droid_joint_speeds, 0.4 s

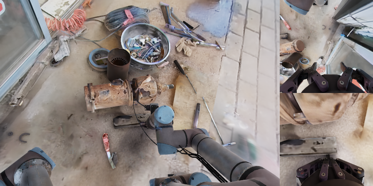R joints 95 -95 149 -153 -91 183, 315 -227 19, 14 0 -99, 4 -100 0, 0. L joints -46 -53 -111 -86 71 43, 371 436 414, 47 0 -88, 3 100 1, 88. Camera 3 4 999, 46 -17 -87, -4 -98 17

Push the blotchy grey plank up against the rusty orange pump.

[-0.06, 0.13, -0.12, -0.01, 0.03, -0.22, 1.00, 0.00, 0.00, 0.00, 0.00, 0.00, 0.00, 0.00]
